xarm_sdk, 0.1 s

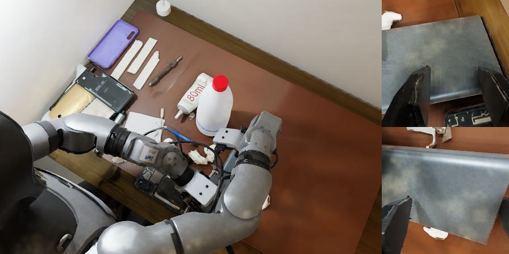R 262 -258 32, -35 -2 -94, 94 -5 -35, 80. L 154 -227 36, -19 -76 -62, -97 25 0, 46. Camera 88 -199 755, 29 14 -95, 45 -89 1
right.set_servo_cartesian([262.3, -257.9, 31.8, -159.6, 2.0, 87.6])
right.set_gripper_position(850)
left.set_servo_cartesian([153.7, -227.1, 35.7, -179.8, -51.6, -104.5])
left.set_gripper_position(486)

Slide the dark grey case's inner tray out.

right.set_servo_cartesian([259.0, -267.3, 34.5, -151.7, 3.3, 87.8])
left.set_servo_cartesian([153.2, -222.3, 26.2, -180.4, -49.8, -103.7])
left.set_gripper_position(490)
